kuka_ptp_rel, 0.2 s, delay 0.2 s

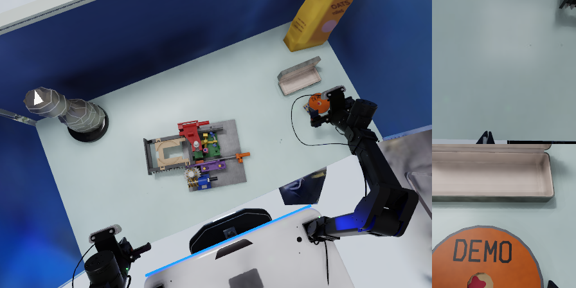R joints -34 104 59 -6 -25 -25, 405 -498 62, 71 0 -71, -1 -100 -1, 87. L joints -10 56 61 -65 -5 -9, 231 273 194, 47 0 -88, -1 -100 0, 0. Camera 284 -35 968, 14 -6 -99, -37 -93 0

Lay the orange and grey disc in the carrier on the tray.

R: PTP_REL {A1 0.01, A2 0.17, A3 0.21, A4 -0.07, A5 -0.02, A6 0.18}
R: GRIP(39.0)
